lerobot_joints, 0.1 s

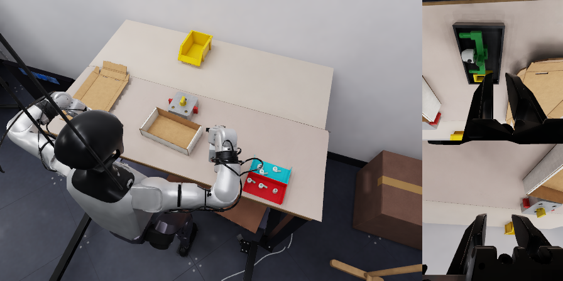R joints -53 -76 22 -4 -70 -71 28, 326 -196 142, 61 18 -77, -27 96 1, 33. L joints -29 94 -26 -6 58 -65 -29, 223 275 58, 21 1 -98, -2 100 0, 15. Camera -145 -360 937, 46 19 -86, 38 -92 0
{"right_j1.pos": -53.2, "right_j2.pos": -75.8, "right_j3.pos": 21.6, "right_j4.pos": -3.6, "right_j5.pos": -69.6, "right_j6.pos": -71.3, "right_j7.pos": 27.5, "right_grip.pos": 40, "left_j1.pos": -28.6, "left_j2.pos": 93.7, "left_j3.pos": -25.8, "left_j4.pos": -6.0, "left_j5.pos": 57.6, "left_j6.pos": -64.7, "left_j7.pos": -28.5, "left_grip.pos": 19}

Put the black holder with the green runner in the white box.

{"right_j1.pos": -53.3, "right_j2.pos": -75.8, "right_j3.pos": 21.6, "right_j4.pos": -3.5, "right_j5.pos": -69.5, "right_j6.pos": -71.3, "right_j7.pos": 27.6, "right_grip.pos": 40, "left_j1.pos": -28.6, "left_j2.pos": 93.6, "left_j3.pos": -25.8, "left_j4.pos": -6.0, "left_j5.pos": 57.6, "left_j6.pos": -64.8, "left_j7.pos": -28.5, "left_grip.pos": 18}
